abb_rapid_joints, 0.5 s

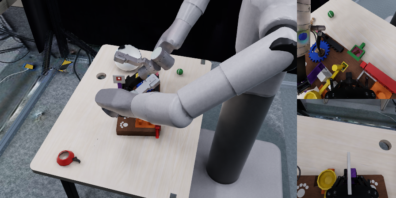R joints 54 16 -106 -70 97 -4 -42, 512 -34 52, 70 15 -70, 21 -98 0, 16. L joints -54 22 92 -46 -17 -33 -55, 381 31 43, -26 -66 -71, -81 55 -21, 0. Camera 167 853 984, 17 -67 -72, -97 -24 0
T_ROB_R: MoveAbsJ [54.3,15.9,-106.1,-70.2,96.9,-3.8,-42.4], vmax, fine, tool0;
T_ROB_R: g_MoveTo 15.9;
T_ROB_L: MoveAbsJ [-53.8,22.2,92.4,-46.0,-16.5,-32.6,-55.1], vmax, fine, tool0;
T_ROB_L: g_MoveTo 0.0;

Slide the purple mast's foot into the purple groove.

T_ROB_R: MoveAbsJ [53.8,17.3,-106.6,-72.8,96.3,-4.8,-43.8], vmax, fine, tool0;
T_ROB_R: g_MoveTo 0.0;
T_ROB_L: MoveAbsJ [-53.7,22.2,92.6,-46.0,-16.3,-32.3,-55.0], vmax, fine, tool0;
